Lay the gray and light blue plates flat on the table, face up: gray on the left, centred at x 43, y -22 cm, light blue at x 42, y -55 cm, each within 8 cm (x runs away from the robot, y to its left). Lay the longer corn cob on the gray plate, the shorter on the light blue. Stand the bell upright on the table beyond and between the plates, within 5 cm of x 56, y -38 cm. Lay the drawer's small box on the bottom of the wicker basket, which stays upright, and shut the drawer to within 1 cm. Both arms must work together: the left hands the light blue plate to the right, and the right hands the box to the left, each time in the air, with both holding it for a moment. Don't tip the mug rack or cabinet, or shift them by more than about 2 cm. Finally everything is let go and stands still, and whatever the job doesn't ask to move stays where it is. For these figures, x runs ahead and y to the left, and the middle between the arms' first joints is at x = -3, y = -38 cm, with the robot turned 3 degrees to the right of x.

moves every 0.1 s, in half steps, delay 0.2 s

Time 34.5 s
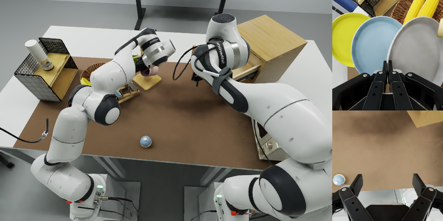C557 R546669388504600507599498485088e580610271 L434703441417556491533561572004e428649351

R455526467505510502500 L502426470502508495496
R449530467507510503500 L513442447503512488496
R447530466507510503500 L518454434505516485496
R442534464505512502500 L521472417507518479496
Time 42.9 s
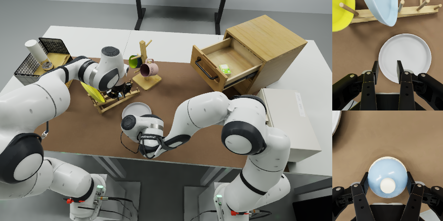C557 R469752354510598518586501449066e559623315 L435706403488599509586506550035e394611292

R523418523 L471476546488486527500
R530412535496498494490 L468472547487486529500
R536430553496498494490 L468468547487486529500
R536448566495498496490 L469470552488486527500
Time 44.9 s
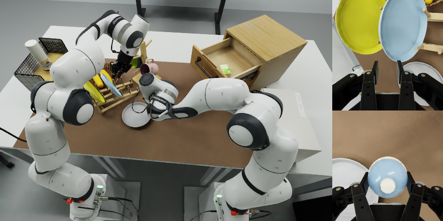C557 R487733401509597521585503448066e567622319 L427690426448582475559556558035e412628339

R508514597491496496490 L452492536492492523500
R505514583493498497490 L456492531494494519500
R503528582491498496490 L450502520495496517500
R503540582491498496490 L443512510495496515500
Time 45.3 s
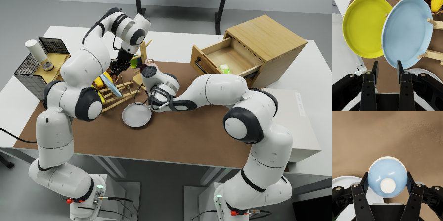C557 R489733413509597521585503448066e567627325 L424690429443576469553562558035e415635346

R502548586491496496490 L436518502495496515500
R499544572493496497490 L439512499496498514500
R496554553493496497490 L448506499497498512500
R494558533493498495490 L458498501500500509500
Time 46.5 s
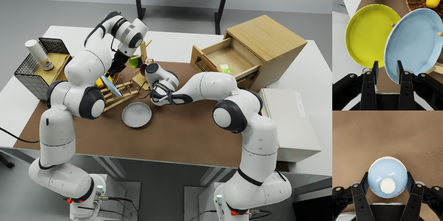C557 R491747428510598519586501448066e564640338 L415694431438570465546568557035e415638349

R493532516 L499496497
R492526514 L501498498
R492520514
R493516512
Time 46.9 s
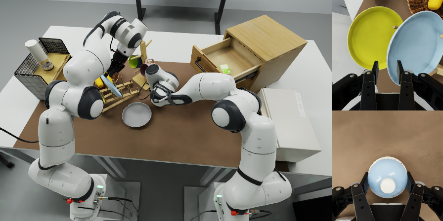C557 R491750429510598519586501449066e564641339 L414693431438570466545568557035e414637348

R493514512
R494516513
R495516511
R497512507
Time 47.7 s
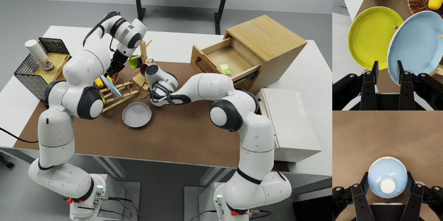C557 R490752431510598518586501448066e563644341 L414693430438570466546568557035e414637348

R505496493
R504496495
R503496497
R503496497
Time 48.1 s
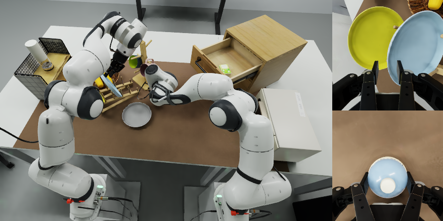C557 R490752431510598518586500449066e563644342 L414693430438570466546568557035e414637348

R502496496
R502496496
R502496496
R502496496500500500522 L489514495
R502496496500500500522 L479526489
R502496496500500500522 L467538481
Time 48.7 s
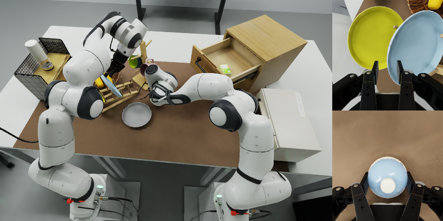C557 R490752431511598518586500449066e563644342 L414694431437570466546568557035e414637348

R502498496500500500516 L457542473
R500474491 L463528471
R496450485 L473510473
R492424479 L484498476
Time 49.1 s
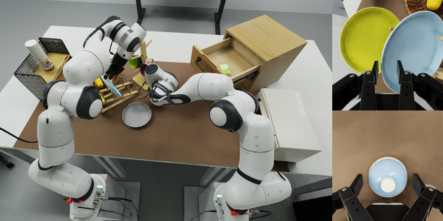C557 R490751431511598518586500449087e563644341 L412699431437570466546569556035e413636347

R492408474 L492494479
R492406473 L493494482
R503416458498498510460 L495496482
R514428443497496516460 L496498485
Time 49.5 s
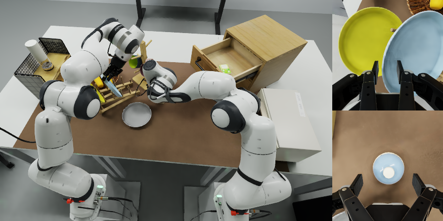C557 R489741430511597519586500449087e563639338 L410700429437569466546569556035e412634346

R524442434498496519460 L497500488
R537452427502496525465 L500502491500498496466
R542460418502494529482 L502504495500498496466
R547466413504494530487 L504504500499498497467
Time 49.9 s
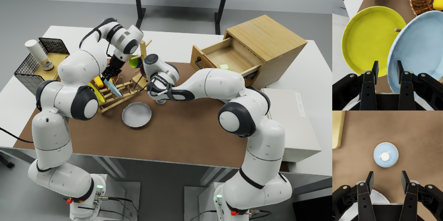C557 R488728423505598518587504451049e567631330 L408699428437570466545569557034e411632344

R553466410506494531500 L504504502501500498483
R554464408509494530500
R555462410509496528500
R558460412512496527500
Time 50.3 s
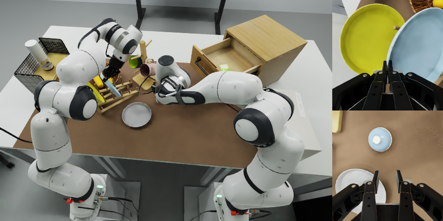C557 R492723412489598517587518454034e574620317 L409700427438571466546568557005e411632343

R561458415512498527500
R562456423516498524500
R565454426516500522500 L500480500
R565452430518500523500 L498458499
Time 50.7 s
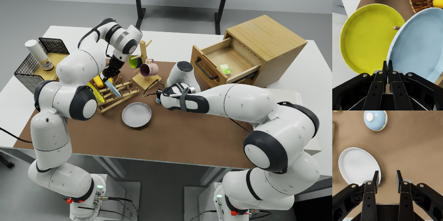C557 R496717397471595514585532457034e574612296 L409700427438571466546568557005e411631343

R563452431516500524500 L497438497
R548464451512500516500 L495412496
R533476469509502508500 L493394495
R519486487505502502500 L493384497
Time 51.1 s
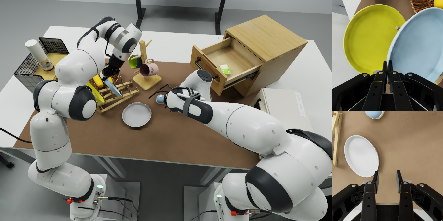C557 R502712387459589518581545461034e571610275 L409697427438571466546567558004e410631343

R511494496 L492404499
R506498501 L499410487499508493496
R507498505 L507414475500514485496
R505498504 L508430473500514485496
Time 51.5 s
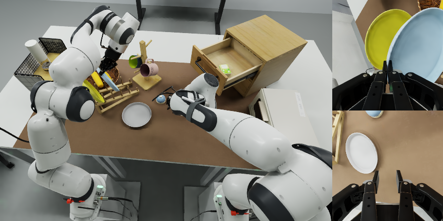C557 R505709383458588520580547463034e571611267 L408684426440573467547565559004e410629340

R501498503 L519456456504518476496
L524486445506522466496
L527518440508526458496
L519536436509528454496
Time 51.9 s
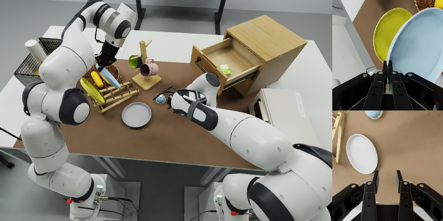C557 R506709384457588521579548462034e571611267 L411675423446579472556559558004e407624334

L512548438509530454496
L509554439512530453496
L509560440512530453496
L509562445515530452496
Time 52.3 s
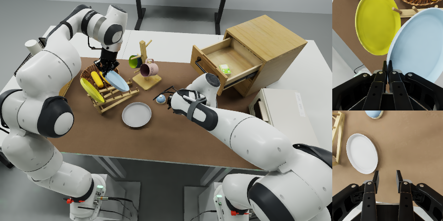C557 R506709384457588521579548462034e571611267 L417680417463591482575541553004e401616319

L507564449515532452496
L507564453515532450496
L509564456515532450496
L510562458515530450496
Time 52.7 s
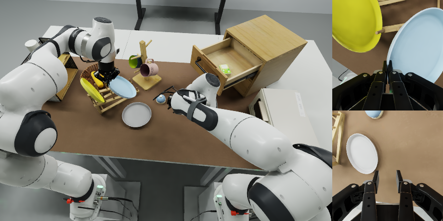C557 R506709384457588521579548462034e571611267 L420691410484598491588518544004e396612303

L513562460515530450496
L516560463515532450496
L524560465518532449496
L534558467518532449496
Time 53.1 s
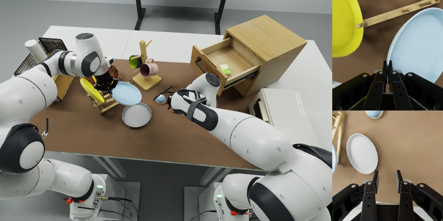C557 R506709384457588521579548462034e571611267 L422702404508600498594493533004e391611292

L551556468518530453496
L565552472517530455496
L564540478516526463496
L575528489512520473496
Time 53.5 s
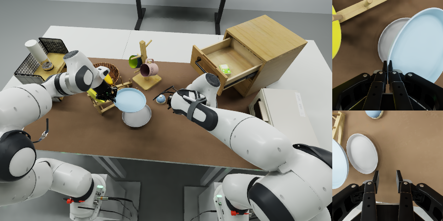C557 R506709384457588521579548462034e571611267 L427713399532595502593468520004e388611287

L584516498511516481496
L594510504508514486496
L581506509507512490496
L575506513505510493496
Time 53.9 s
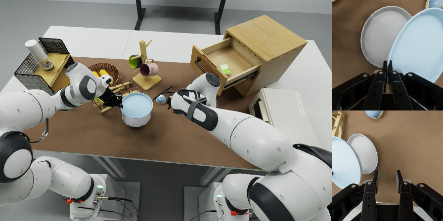C557 R506709384457588521579548462034e571611267 L437720395544590503589456512004e386611287

L567504516504508495496
L563502517504508495496
L557498519503506497496
L553496519503506497496
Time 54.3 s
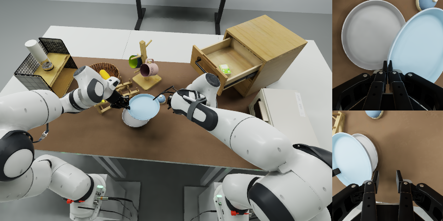C557 R506709384457588521579548462034e571611267 L446722394547588503588453510004e387611289

L548494521503506497496
L545492522503504497496
L542490523
L542490523
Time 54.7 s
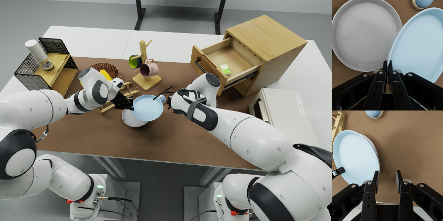C557 R506709384457588521579548462034e571611267 L451723393547588504588453509004e389611291

L542490523
L541488522
L534488522
L530488522
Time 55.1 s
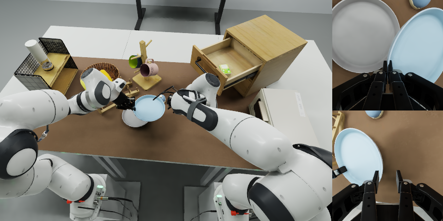C557 R506709384457588521579548462034e571611267 L453724393547588504588453508004e389611292

L527488523
L525486522
L525486522
L522488519
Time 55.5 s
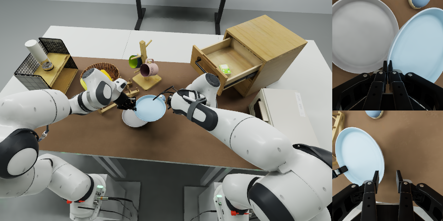C557 R506709384457588521579548462034e571611267 L454724393547588504588453508004e390611292

L514494513
L506500507
hold
L496500500
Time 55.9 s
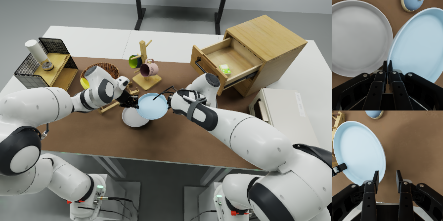C557 R506709384457588521579548462034e571611267 L458722396548588504587452507004e391611294

L495498498
L497496497
L498496495
L499496493
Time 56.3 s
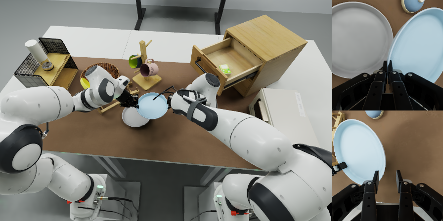C557 R506709384457588521579548462034e571611267 L458723397548588504587452507004e391611295

L499496493
L498496495
L498496495
L498496495
L497498497
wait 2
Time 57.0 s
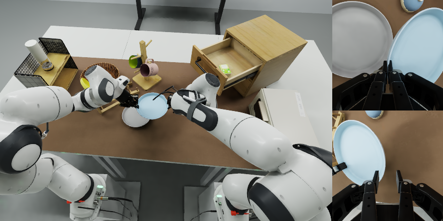C557 R506709384457588521579548462034e571611267 L458722396548588504587452507004e391611295

L499504497
L499504497
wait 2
R490522509499500502500
R479540513
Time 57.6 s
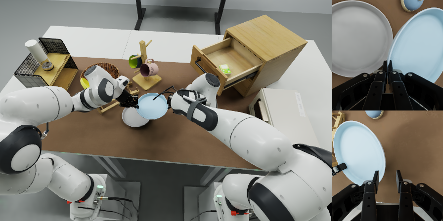C557 R506709384457588521579548462034e571611267 L457722396548588504587452507004e391611295

R479544513
R477550514
R478548515
R478542515
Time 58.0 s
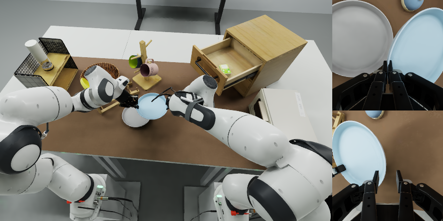C557 R504713385457588522579548462034e571611270 L457722396548588504587452507004e391611295

R481534513498500504500
R482526512
R484522512
R482520512
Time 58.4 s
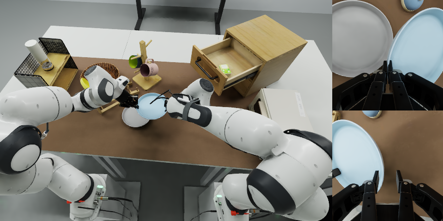C557 R502718386457588522579548462034e571610277 L457722396548588504587452507004e391611295

R482520512
R482520512
R483518510
R485514509
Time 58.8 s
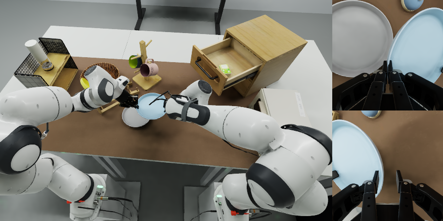C557 R500721387457588522579548461034e572610280 L457722396548588504587452507004e391611295

R490510509
R492506508
R492504508
R493502506
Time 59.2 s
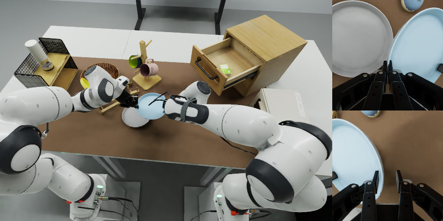C557 R499723387457587522578549461034e572610282 L457722396548588504587452507004e391611295

R493502506
R495504507499498502466
R496504505500498500466
R498504504500498500467
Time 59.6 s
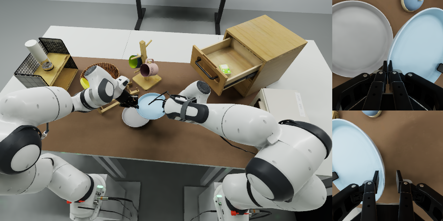C557 R499723387456587521578549461034e572610283 L457722396548588504587452507004e391611295

R499502502500498500484
R507504499501498498495
R507502499501498498495
R507502499501498498495
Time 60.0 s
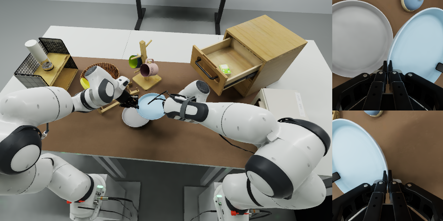C557 R498723388455587521578549461005e572610285 L458723396548588504587452506004e391611295

R507502499
R507502499
R507502499
R507502499
R507502499
R505502498
R505502498
R505502498
R505504498
R505504498
R505504498
R505504498
R505504498 L497498501498500499526
R505504498 L497498501498500499526
R505504498 L497498501498500499526
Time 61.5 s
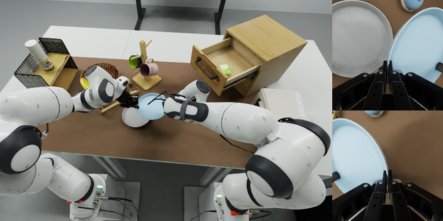C557 R498723388455587521579549463005e572610285 L458722396548588504587452507004e391611295

R495496498 L499500497497502501514
R482486501 L488478493
R479484502 L475454491
R479484502 L472456494
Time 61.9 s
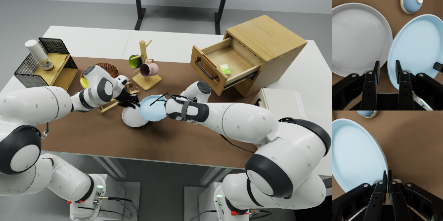C557 R501725388457588520579547462004e572610285 L457721396549587504587451507030e390611294

R482484501 L457448508500498504533
R487488501 L448450519499494508533
R492494499 L441450531497492512532
R496498498 L439464550494490513519
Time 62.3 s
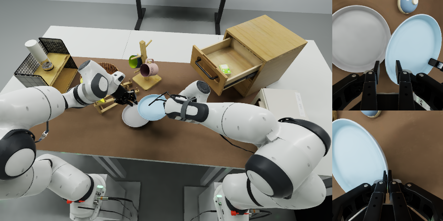C557 R499724388456588521579548463004e572610285 L453714397549587504587451507037e388611291

L441478566494488515507
L443494575492486518500
L458508565493488516500
R514502497 L462514573492488518500
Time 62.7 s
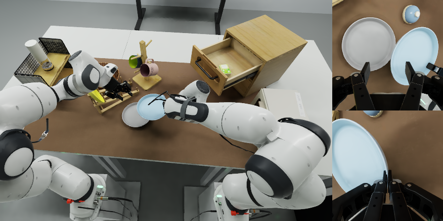C557 R498723388456587521579549463004e572610285 L444706403546589506588454512063e387611290

R530504496500502500496 L459516578492488518500
R544506495 L451514586492486518500
R546508494 L459512574491488516500
R558510493499498497496 L458514576491488516500
